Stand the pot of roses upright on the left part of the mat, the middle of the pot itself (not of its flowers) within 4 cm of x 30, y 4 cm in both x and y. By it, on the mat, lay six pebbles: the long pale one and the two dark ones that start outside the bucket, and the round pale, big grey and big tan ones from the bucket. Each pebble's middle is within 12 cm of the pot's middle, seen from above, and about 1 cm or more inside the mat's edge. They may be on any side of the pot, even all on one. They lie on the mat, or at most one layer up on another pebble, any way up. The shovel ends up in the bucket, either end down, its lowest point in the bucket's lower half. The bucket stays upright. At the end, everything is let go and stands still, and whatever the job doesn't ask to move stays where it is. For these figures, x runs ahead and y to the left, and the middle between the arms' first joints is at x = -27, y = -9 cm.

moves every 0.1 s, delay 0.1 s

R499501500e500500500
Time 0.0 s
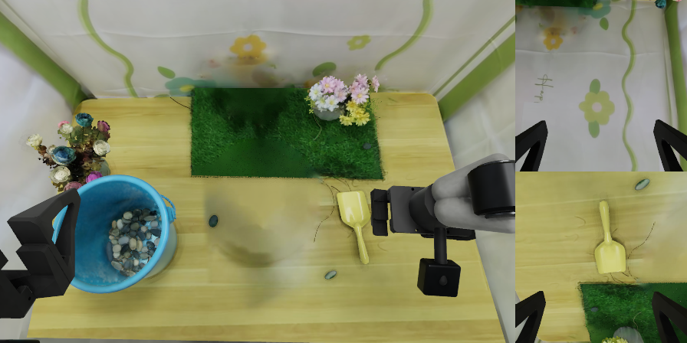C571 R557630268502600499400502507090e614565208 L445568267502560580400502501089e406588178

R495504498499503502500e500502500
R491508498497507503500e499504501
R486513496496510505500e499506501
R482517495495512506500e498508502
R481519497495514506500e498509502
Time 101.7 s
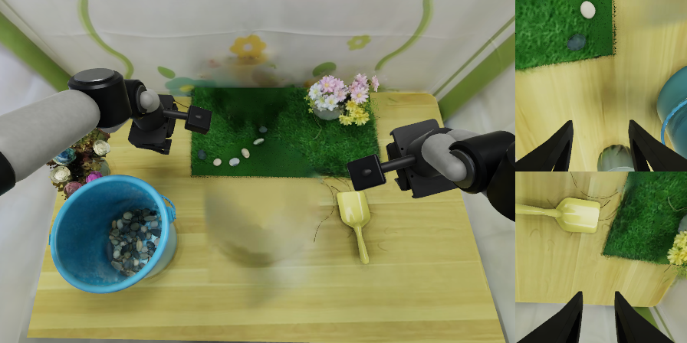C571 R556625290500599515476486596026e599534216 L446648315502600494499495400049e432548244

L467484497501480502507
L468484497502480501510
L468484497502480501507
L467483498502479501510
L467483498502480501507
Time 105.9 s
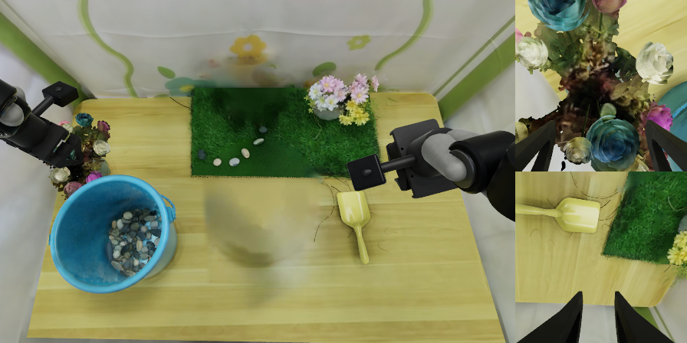C571 R556625290500599515476486596026e599534216 L398648309500600501591501458074e424553241

L499503500500500500494
L499501501500500500494
L499500501500500500488
L500500501500500500488
L500500501500500500488
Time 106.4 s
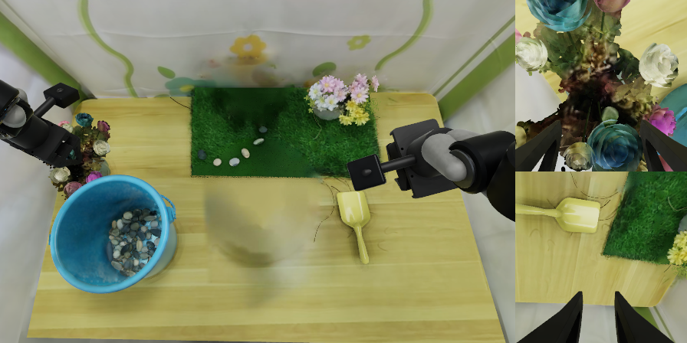C571 R556625290500599515476486596026e599534216 L398648310499600501591501458058e424554241

L500501500500500500488
L499501500500500500488
L500500500500500500488
L500499500500500500488
L500499500500500500488
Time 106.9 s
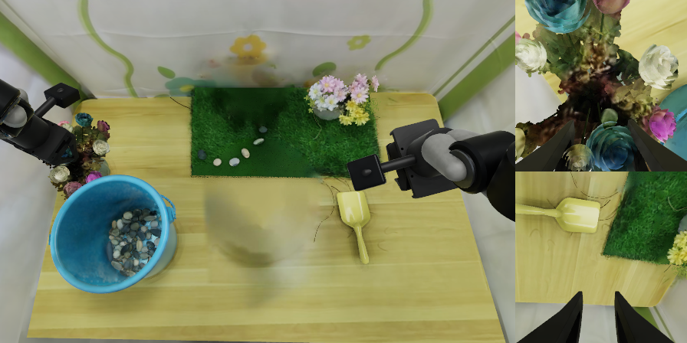C571 R556625290500599515476486596026e599534216 L398649310499600501591501458044e425554241

L500499500500500500494
L500500500500500500494
L500500500500500500494
L500500500500500500504
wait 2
L500491500500501500500
L500482500500502500500
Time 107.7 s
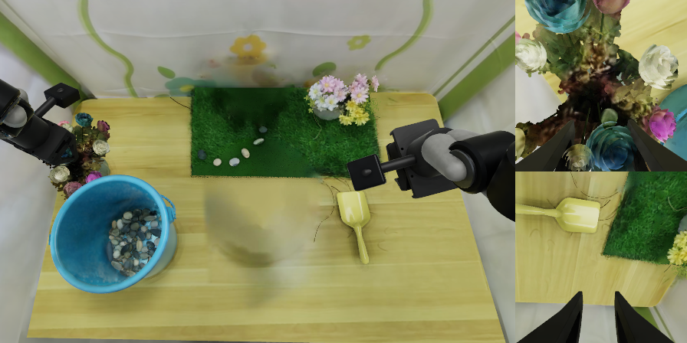C571 R556625290500599515476486596026e599534216 L398648310499600501590501457043e424553241

L505463505500509500500
L507448510501514501500
L517455518502515501500
L525470522503514500500
L532483520501513500500
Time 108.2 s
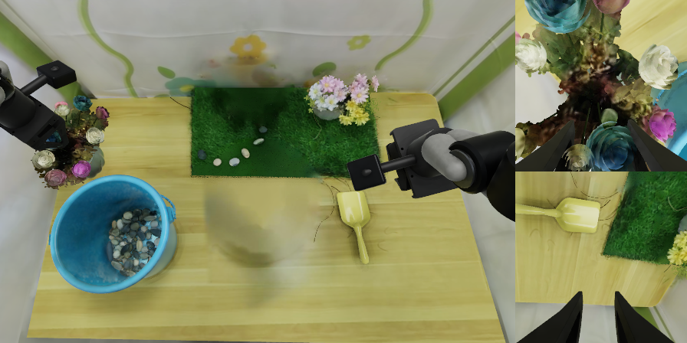C571 R556625290500599515476486596026e599534216 L405631314499600501579502439043e425545239

L525492513500509499500
L525494514500509500500
L528496516501511500500
L536497519501513500500
L529498515501510500500
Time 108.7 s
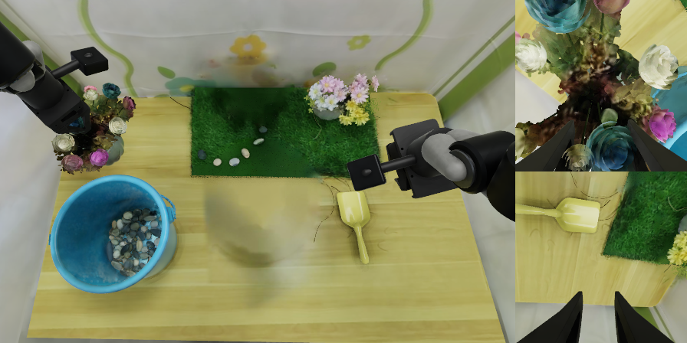C571 R556625290500599515476486596026e599534216 L417631320499600501569501428043e429544241

L529499513500506500500
L530501513500504500500
L536502516501504500500
L529502512501503499500
L526504510
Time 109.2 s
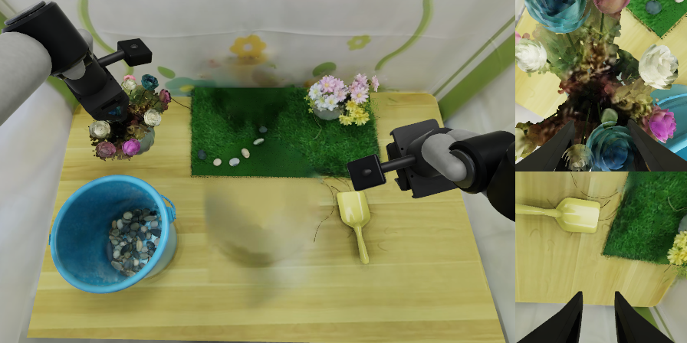C571 R556625290500599515476486596026e599534216 L434632326501600501561500421043e435546246

L525504511
L532505513
L530504510
L529504509
L527505509
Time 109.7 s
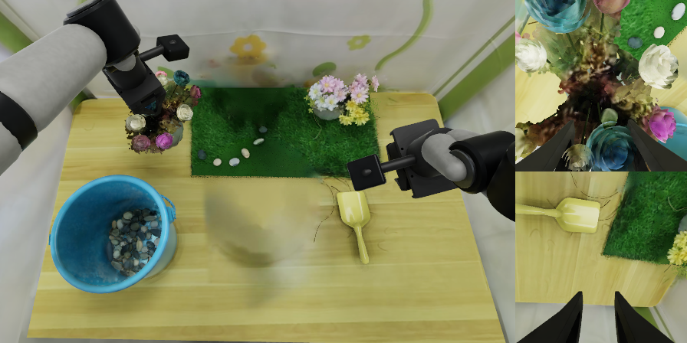C571 R556625290500599515476486596026e599534216 L446634330501600501562500421043e443549251

L533506511
L530505508
L530505507
L528505507
L533506508
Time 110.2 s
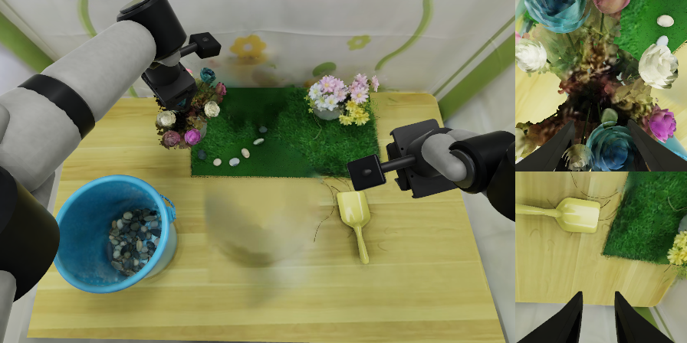C571 R556625290500599515476486596026e599534216 L459637333500600501563501422043e452552255

L531505506
L531507505
L525508505
L524508504
L525507502
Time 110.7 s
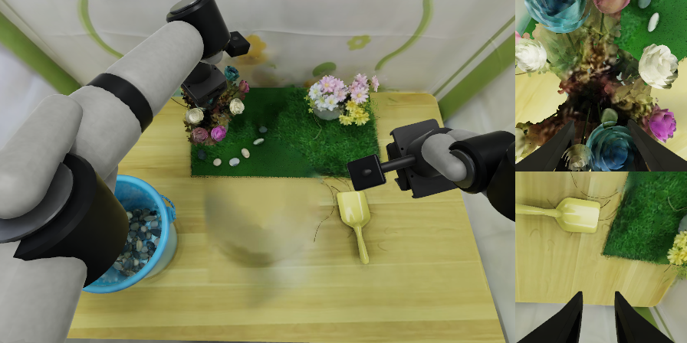C571 R556625290500599515476486596026e599534216 L473640335500600501563501422043e463556258

L520506502
L510502502
L505505501
L503507501
L503508500
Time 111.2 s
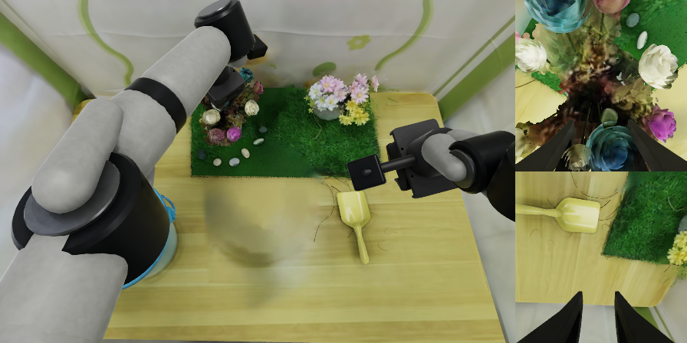C571 R556625290500599515476486596026e599534216 L478642336500600502563501422043e469558259

L505508500
L504507501
L503506501
L503506501
L502504501
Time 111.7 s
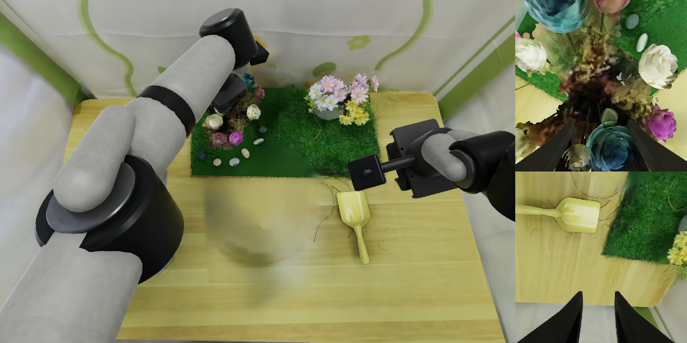C571 R556625290500599515476486596026e599534216 L480646336500600501563501422043e471560259

L502502500500501501533
L502501500500500500533
L502501500500500500523
L500502500500500500505
L500502499
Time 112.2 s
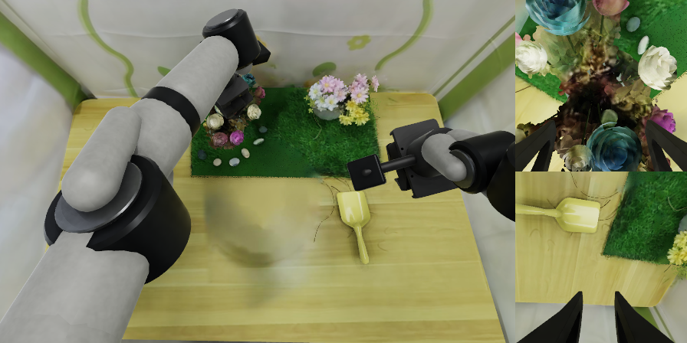C571 R556625290500599515476486596026e599534216 L480646336500600502562502422075e472560259

hold
hold
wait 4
R502499499e500499499
R509495496e503496491
R519489491499501500500e506493480
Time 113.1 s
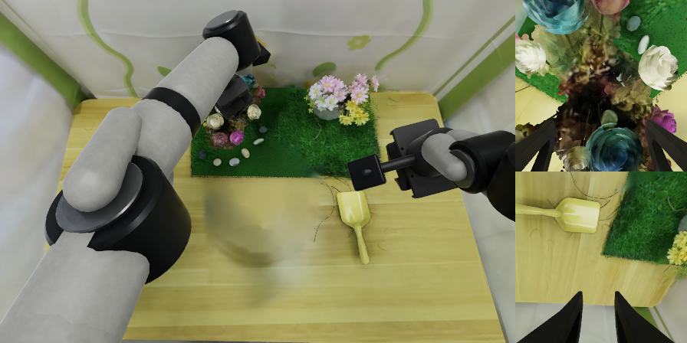C571 R557624290500599515476485596026e600533213 L480646336500600502562502422075e472560259

R529483484e509489468
R535479477498501499500e510488458
R539475472e509487449
R541472467e506488442
R540470463499502499500e502491436
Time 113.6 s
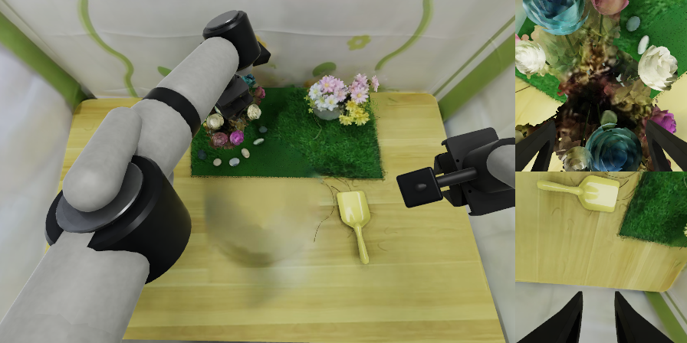C571 R572614278500599513476487596026e602529194 L480646336500600502562502422075e472560259

R537471459e498495434
R532472456e493499432
R528474454501501500500e488503431
R522477455e484508435
R517480457502500500500e481511441
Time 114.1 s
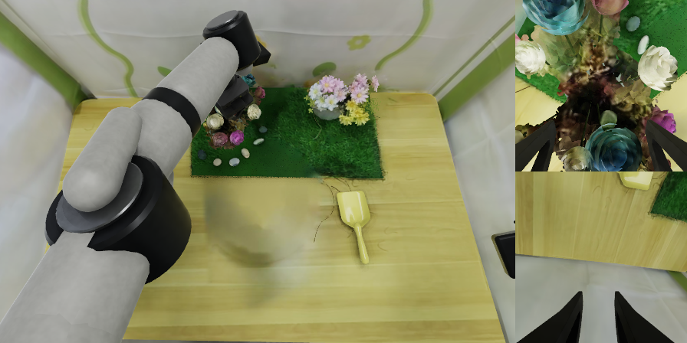C571 R586601256501599512477488597026e598528164 L480646336500600502562502422075e472560259

R512485460e479513448
R510486466e479514456
R506489473502500500500e481513465
R503494480e485511474
R502497487e490507485
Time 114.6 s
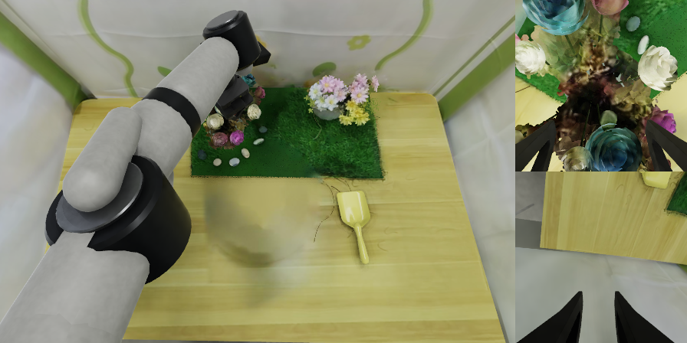C571 R590595241500599515477486596026e589533144 L480646336500600502562502422075e472560259

R500499494e495503493
R499500498
hold
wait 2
L500491500
L500482500
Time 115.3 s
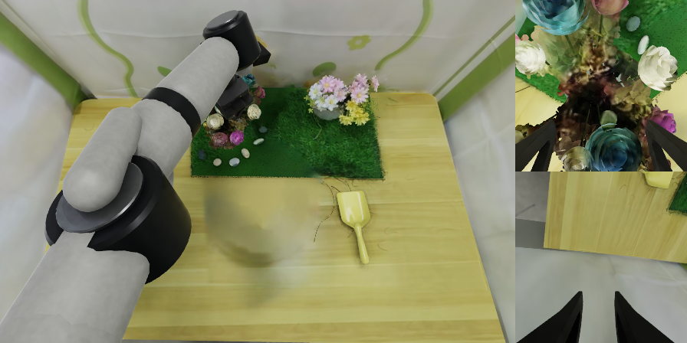C571 R590595239500599515477486596026e587535141 L481647335500600501562501422075e470558258

L500467501501504500500
L499457501502508501500
L507464491501513501500
L514473483502517501500
L521487477502519500500
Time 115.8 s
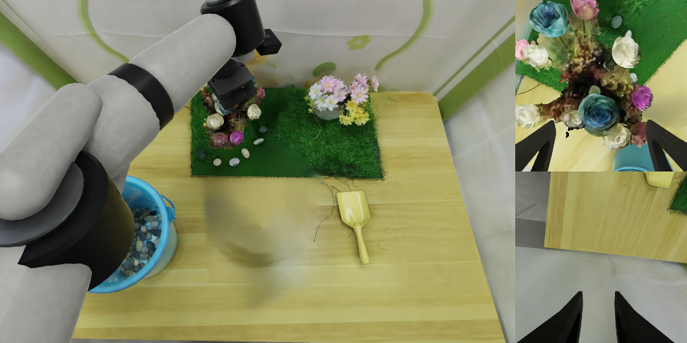C571 R590595239500599514477486596026e587535141 L485632331500600502546502411075e462551256

L522494477502519501500
L510496488502511501500
L513498488502511501500
L518500483502515501500
L516501486501512500500
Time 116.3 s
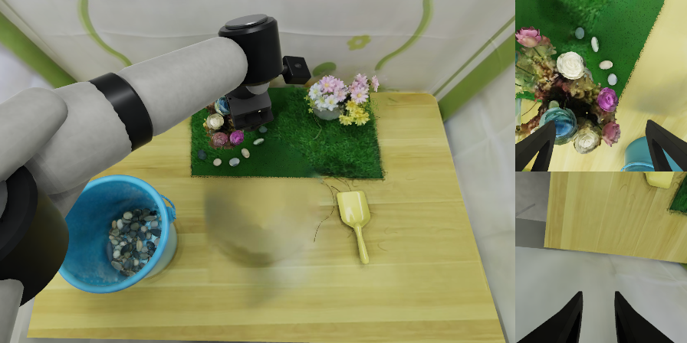C571 R590595239500599515476486596026e587535141 L494633321499600505521505402075e455546254

L517501487502513500500
L518503484503516502500
L515502486501512501500
L518502487501513501494
L520503484503516502494
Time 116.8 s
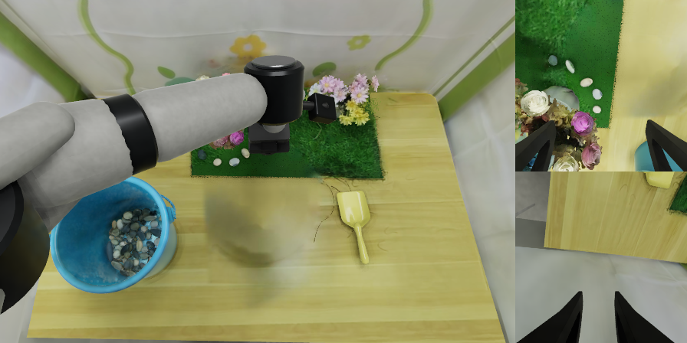C571 R590595239500599515477486596026e587535141 L503635312499600506496506400071e454545253

L516503486502512501495
L519504486501513501494
L521505485502517502494
L517504486501513501500
L521505485501513500495
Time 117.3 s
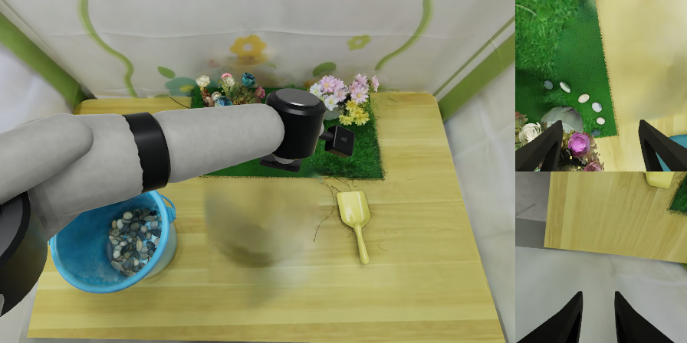C571 R590595239500599515476486596026e587535141 L512639303499600507474506404063e455544253

L521506485503516501495
L517505486502513502500
L522505484501514501500
L523506484503517502500
L516506487502513502500
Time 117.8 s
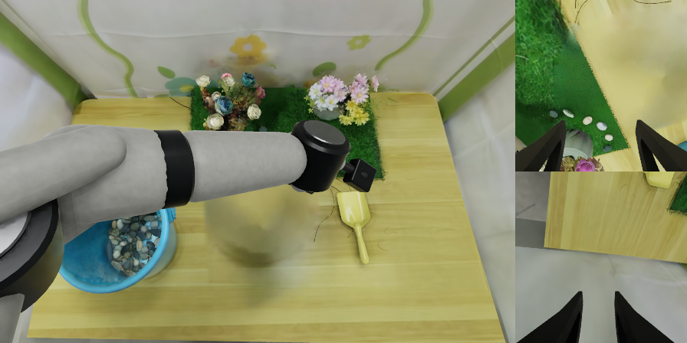C571 R590595239500599515476486596026e587535141 L520643294498599510451508413058e459544253

L521506484501514501494
L523507484502517501494
L516506486501513502493
L521506484501514502492
L523508483502517502493
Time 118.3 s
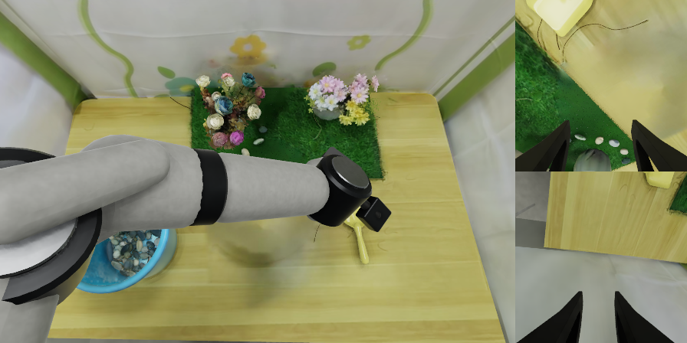C571 R590595239500599515476486596026e587535141 L528646288499599512434508425046e464545254

L518507486501512502500
L519507485501513502495
L521510482502517502495
L517509485501513502500
L519508485501513502500
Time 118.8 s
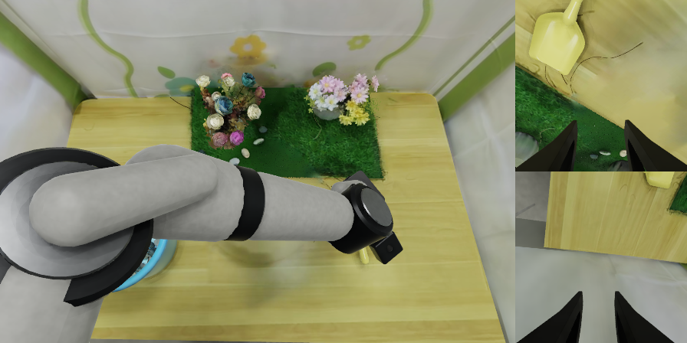C571 R590595239500599515476486596026e587535141 L537651278499599514417507445039e471546254

L521512484501516503500
L516510485500512503500
L519510484500513502500
L520513484502517503500
L515511487501512503500
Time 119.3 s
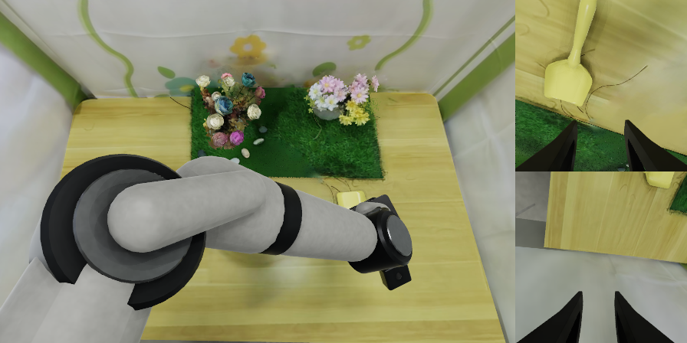C571 R590595239500599515476486596026e587535141 L545657272498599517406504466039e479549254

L517510484500512502500
L515511489501513502500
L514513488501513503500
L512513489500509502500
L508513496501506501500
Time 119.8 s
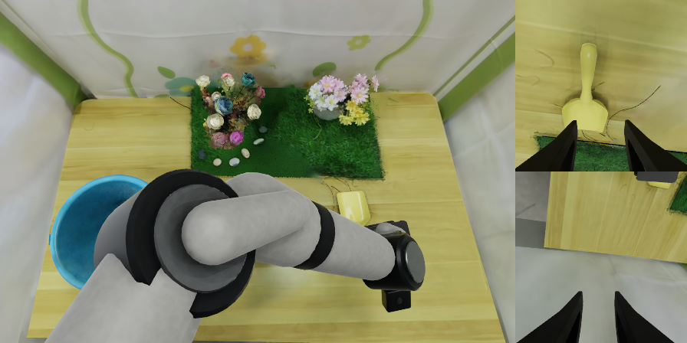C571 R590595239500599515476486596026e587535141 L552662264499598517401501485039e486553253

L504513498501504501500
L504510499501504501500
L505507498500504501500
L504506499500503501500
L503506500501502500500
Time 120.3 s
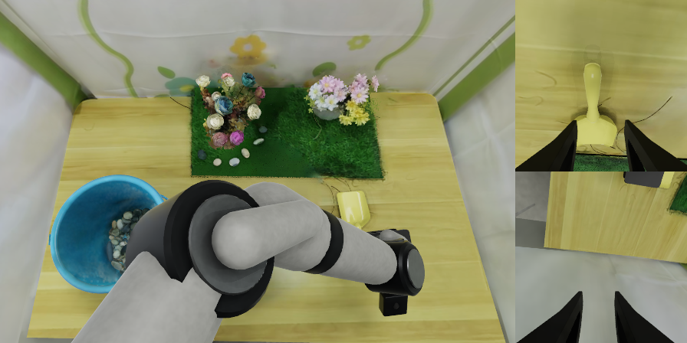C571 R590595239500599515476486596026e587535141 L553667263498598518400500490039e489557252

L503506499501503500500
L503506499501503501500
L503504501
L502501501
hold
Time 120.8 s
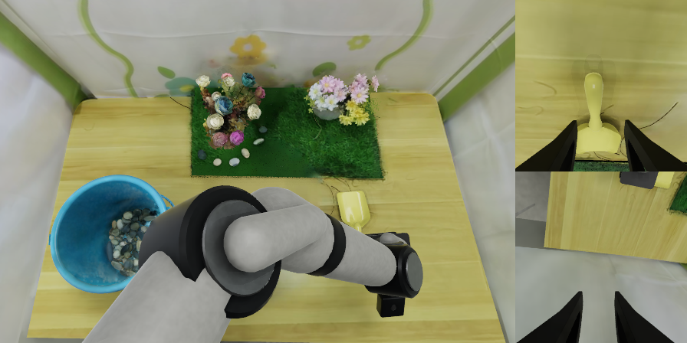C571 R590595239500599515476486596026e587535141 L554670262498598518400499493039e490559252

L501499502
L501500502
L501499502
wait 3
L502508501500499500500
L503514502
L503516499499498500500
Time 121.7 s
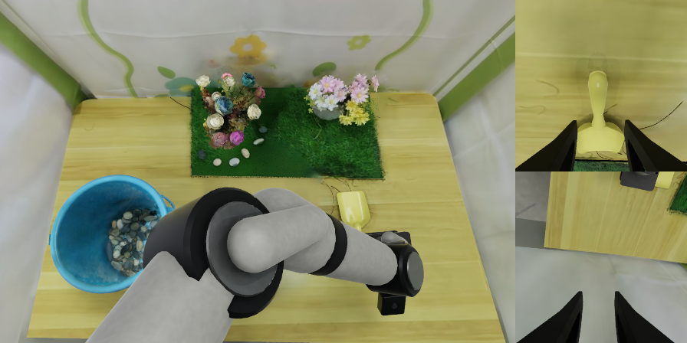C571 R590595239500599515476486596026e587535141 L555672264498598519400499492039e490561252

L503509498
L502507498
L500508499
L499509499e495513501
L501507499e494513501
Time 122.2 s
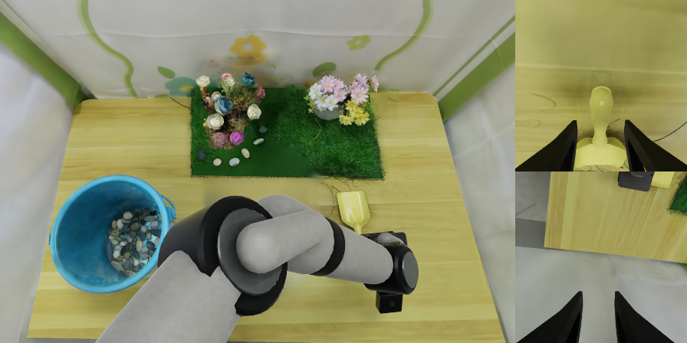C571 R590595239500599515476486596026e587535141 L555676263497598519400499492039e491566252

L499508498
L497509500
L498507501
L499504500500499500492
L501501499500500500492
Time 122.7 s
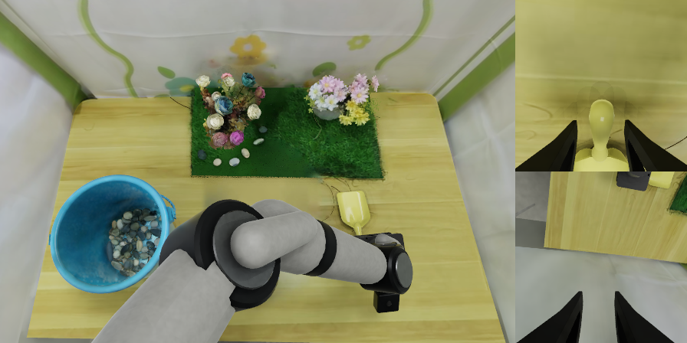C571 R590595239500599515476486596026e587535141 L555679263497598518400499491036e490569252

L501500500500500500485
L500501500500500500485e497504501
L499501500500500500485
L499501499500499500489
L498500500500499500490
